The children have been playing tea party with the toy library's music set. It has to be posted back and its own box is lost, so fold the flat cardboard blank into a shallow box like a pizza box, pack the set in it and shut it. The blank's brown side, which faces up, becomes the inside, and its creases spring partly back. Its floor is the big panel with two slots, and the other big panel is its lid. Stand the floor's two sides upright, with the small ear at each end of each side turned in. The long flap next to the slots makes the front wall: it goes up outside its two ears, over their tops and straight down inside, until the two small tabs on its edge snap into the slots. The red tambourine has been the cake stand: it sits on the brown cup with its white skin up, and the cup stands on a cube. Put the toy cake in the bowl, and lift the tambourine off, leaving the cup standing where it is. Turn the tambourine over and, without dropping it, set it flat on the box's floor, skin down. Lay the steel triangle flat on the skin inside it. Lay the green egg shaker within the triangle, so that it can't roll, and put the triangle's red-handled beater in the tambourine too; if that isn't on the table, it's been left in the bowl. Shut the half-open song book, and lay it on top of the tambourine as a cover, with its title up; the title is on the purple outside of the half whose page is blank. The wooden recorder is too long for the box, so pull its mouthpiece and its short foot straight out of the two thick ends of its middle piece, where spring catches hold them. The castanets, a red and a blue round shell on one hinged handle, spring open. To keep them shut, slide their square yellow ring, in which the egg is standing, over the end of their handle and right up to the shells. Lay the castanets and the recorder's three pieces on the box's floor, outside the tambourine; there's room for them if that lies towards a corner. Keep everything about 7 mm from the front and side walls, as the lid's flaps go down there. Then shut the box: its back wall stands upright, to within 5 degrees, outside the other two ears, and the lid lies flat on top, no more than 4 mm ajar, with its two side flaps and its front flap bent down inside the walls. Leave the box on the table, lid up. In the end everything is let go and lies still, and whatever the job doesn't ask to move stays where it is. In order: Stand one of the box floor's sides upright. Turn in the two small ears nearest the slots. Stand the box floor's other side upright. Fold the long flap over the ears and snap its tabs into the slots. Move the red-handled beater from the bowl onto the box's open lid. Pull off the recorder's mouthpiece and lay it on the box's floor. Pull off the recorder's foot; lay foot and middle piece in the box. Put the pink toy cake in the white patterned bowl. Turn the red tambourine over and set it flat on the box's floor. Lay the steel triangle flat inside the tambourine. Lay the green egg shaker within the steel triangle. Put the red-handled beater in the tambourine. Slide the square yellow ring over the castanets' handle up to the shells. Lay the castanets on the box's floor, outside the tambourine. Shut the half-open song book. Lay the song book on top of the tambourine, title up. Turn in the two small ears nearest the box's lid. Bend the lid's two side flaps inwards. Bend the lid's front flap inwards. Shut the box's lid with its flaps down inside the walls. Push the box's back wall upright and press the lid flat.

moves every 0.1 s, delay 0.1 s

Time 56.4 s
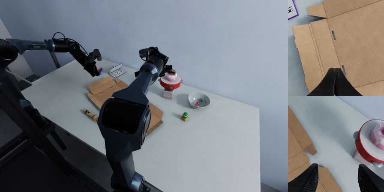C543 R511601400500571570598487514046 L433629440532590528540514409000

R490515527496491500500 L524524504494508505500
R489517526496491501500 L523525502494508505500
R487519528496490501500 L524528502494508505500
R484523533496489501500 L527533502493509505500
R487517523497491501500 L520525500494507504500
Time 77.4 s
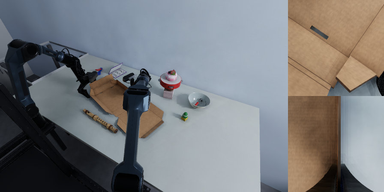C543 R479660432462582542574500567002 L416660435533594492475500403099

L511490510497501504500
L510492510498500503500
R498500500 L509495509
L508498508
L507499508
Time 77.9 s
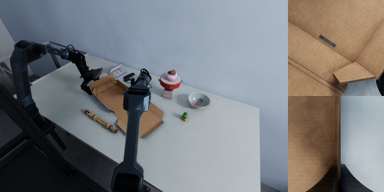C543 R480660433462582543575500566002 L419657438529595488473496404099

L507500507
L506500507
L504500506
L502500505
L501500504
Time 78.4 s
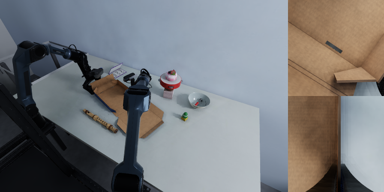C543 R480660433462582543575500566002 L421658439529595487474495404099

L501500504
L501500504
L501500503
L501500503
L500500502
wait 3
L503498502502503499500
L506496502504505499500
L510494500507510496500
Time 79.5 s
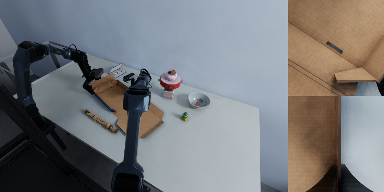C543 R480660433462582543575500566002 L422657440528595488472496404099

L514492499510514494500
L514489496513517492500
L513486493514517491500
L514485491514515489500
L514484489514512488500
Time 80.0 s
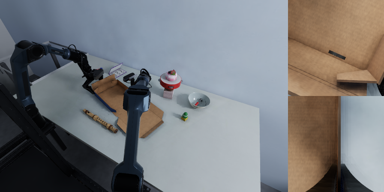C543 R480660433462582543575499567002 L425655439534594496453513413099

L515486488512511493500
L516489488511511498500
L515495487508512506500
L512502487506513513500
L509505489506512517500
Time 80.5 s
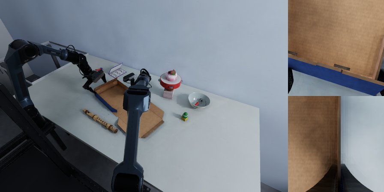C543 R480660433462582543574499567002 L430653436534594505439526425099

L509508489507511519500
L506511489507510520500
L504512490508509521500
L499513493507505523500
L496513496506502524500
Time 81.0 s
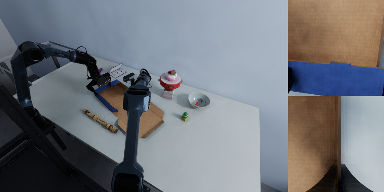C543 R480660433462582543574499567002 L433654434513598514424519437099

L492517498505497525500
R498500500 L488521497504494526500
R496500499 L483526497504492524500
R494500499500497499498 L479529497504491522500
R496503496499497499498 L473530500502493519500
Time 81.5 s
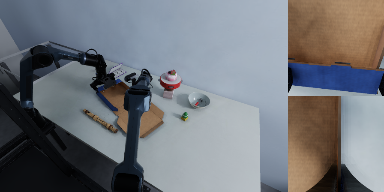C543 R482660433463582544577500564002 L435652437488595529423510437100

R499506494498497499498 L469530503500494517500
R508513490496498498498 L461529509498494516500
R516520486493498497498 L453529515497493517500
R524527482491498496498 L446529520497493518500
R500500500500500500498 L500500500500500500500
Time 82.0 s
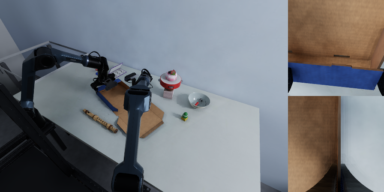C543 R482660433463582544577500564002 L434652438483592534424509435100

R500500500 L500500500500500500500
R504503498 L505505493
R505504498 L503504493
R504504498 L502504494
R504504498 L502505494
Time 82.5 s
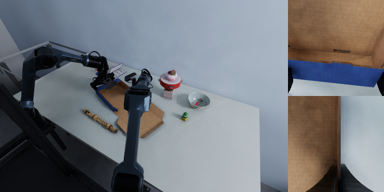C543 R482660433463582544577500564002 L433652440481592535425509434100

R504504498 L502505495
R504504498 L502504495
R504504498 L501504495498501499500
R504503498 L501504495498501498500
R504503498 L500505495497502495500
R503503498 L498505494496503492500
R503503499 L497505494495504490500
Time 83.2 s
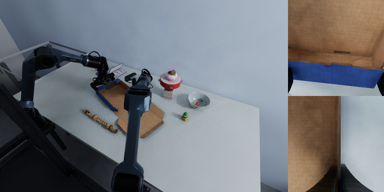C543 R482660433463582544577500564002 L434652439485593534425511435100

R503503499 L494504495495504490500
R503502499 L492504495495504491500
R502502499 L491503496495503491500
R502502499 L490503497496502494500
R502502499 L489502498497501496500
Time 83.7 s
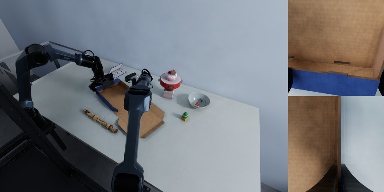C543 R482660433463582544577500564002 L434654436499596529423518439100

R502502499 L489500500
R501502499 L489500500
R500502499 L489500501
L488499501
L489499501
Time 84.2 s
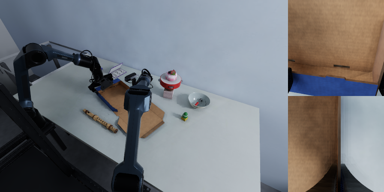C543 R482660433463582544577500564002 L434654436503596528423520440100

L492499501
L496499501
L498499501
hold
hold
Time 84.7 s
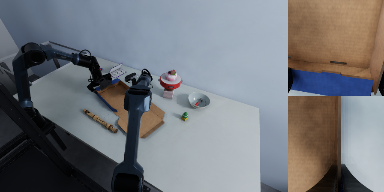C543 R482660433463582544576500564002 L432654436503596527423519440100

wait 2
L499501499499500501500
L499503499498500502500
L501505497496501503500
L503507497495502504500
L504507497496502503500
L505509496496502503500
L506510496496502504500
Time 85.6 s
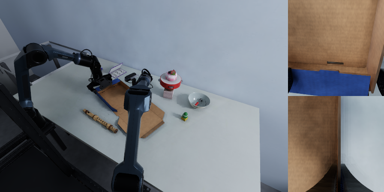C543 R482660433463582544576500564002 L432655436500597524422515440100

L507509496496502504500
L506509497497502503500
L506511496497502503500
L505511496497502503500
L505511496498501502500
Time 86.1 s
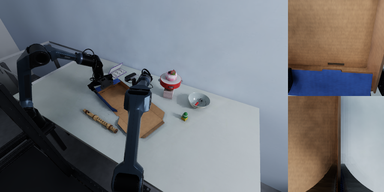C543 R482660433463582544576500564002 L433655436496598522421510440100

L504511496498501502500
L504511495
L504511495
L504511496
L502510496
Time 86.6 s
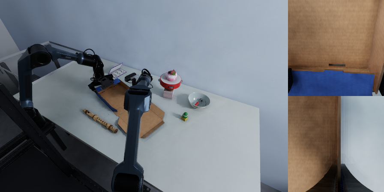C543 R482660433463582544576500564002 L433655436496598521421510440100

L501509496
L501509496
L500507497499501499500
L499504499500500497500
L497500501502499492500
L494495501502499488500
L493493503500495485500
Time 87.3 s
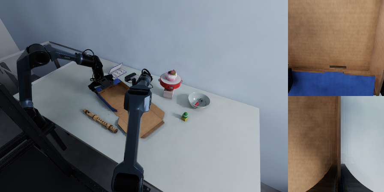C543 R482660433463582544576500564002 L433655435502597522421515440100

L494491506498493482500
L497491508495490480500
L499491508494489479500
L499492509493488479500
L499492509493487480500
